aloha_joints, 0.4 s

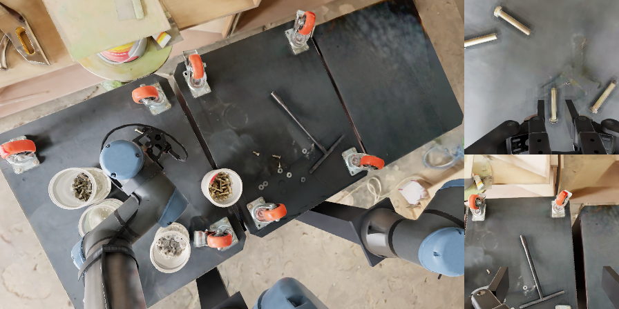R joints -72 -53 -112 -76 82 16, 370 -339 561, 50 2 -86, -1 -100 -3, 88. L joints -74 -125 -121 -25 90 82, 520 293 25, -1 0 -100, -92 -38 1, 23. Camera 456 212 829, -3 -23 -97, -43 -87 22
[-1.298, -2.175, -2.105, -0.433, 1.572, 1.440, 0.26, -1.262, -0.925, -1.948, -1.331, 1.438, 0.274, 1.00]

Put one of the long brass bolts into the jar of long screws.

[-1.298, -2.185, -2.104, -0.424, 1.572, 1.439, 0.26, -1.262, -0.925, -1.948, -1.331, 1.438, 0.274, 1.00]
